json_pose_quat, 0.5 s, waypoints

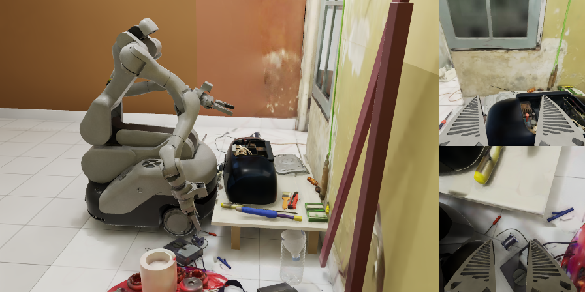R 298 -324 143, 24 32 -92, 29 -93 -25, 71. L 408 246 515, 93 1 -37, 0 -100 -1, 119. Camera 549 -1830 1065, -9 93 -34, 99 10 0
{"right": {"position": [0.298, -0.324, 0.143], "rotation": [0.146, -0.971, -0.126, -0.141], "gripper": 0.071}, "left": {"position": [0.408, 0.246, 0.515], "rotation": [0.005, -0.826, 0.002, -0.563], "gripper": 0.119}}

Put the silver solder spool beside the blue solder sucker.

{"right": {"position": [0.282, -0.317, 0.093], "rotation": [0.122, -0.883, -0.419, -0.176], "gripper": 0.072}}
